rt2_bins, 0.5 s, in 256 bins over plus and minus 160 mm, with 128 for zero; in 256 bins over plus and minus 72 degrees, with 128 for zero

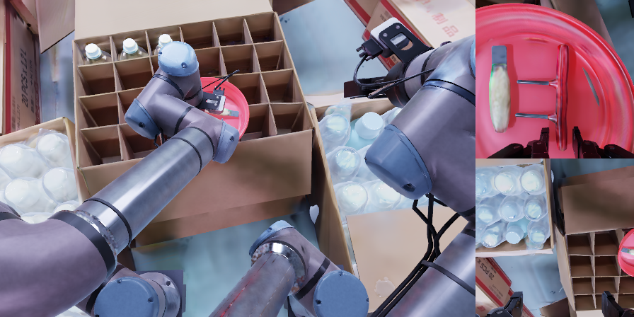R 370 -274 770, 48 0 -88, -2 100 -1, 88. L 459 100 453, 0 0 -100, -98 22 0, 29. Camera 36 -1 1291, 36 -2 -93, -3 -100 1

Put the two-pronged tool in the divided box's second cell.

0 128 128 128 128 128 128 0 128 128 140 128 128 128 255
